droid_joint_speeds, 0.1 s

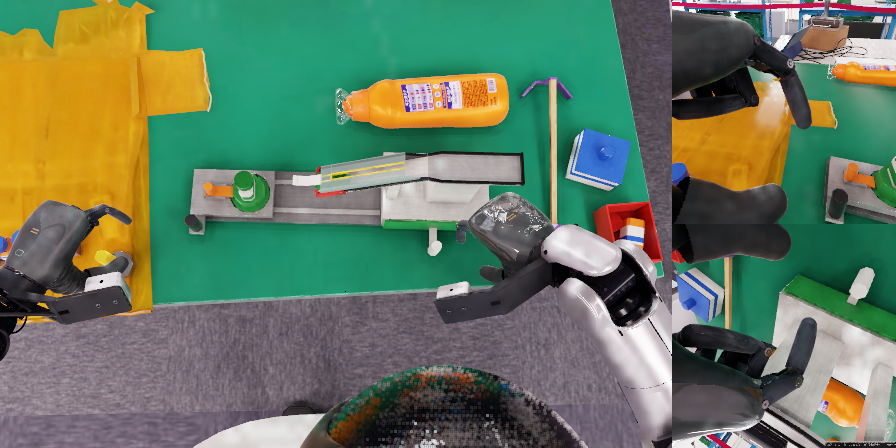R joints -11 -29 23 -117 52 55 -2, 313 -193 133, -1 16 -99, 84 54 8, 45, tips 26 117 127, 35 132 154, 23 95 76, -2 102 77, -25 106 74. L joints -1 70 -36 -111 -7 17 -5, 326 300 193, 23 -56 -80, -93 12 -35, 45, tips 48 -119 121, 48 -137 149, 20 -97 66, 0 -104 68, -17 -108 66. Camera 145 9 985, 24 0 -97, -1 -100 0

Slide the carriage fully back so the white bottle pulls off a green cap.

done
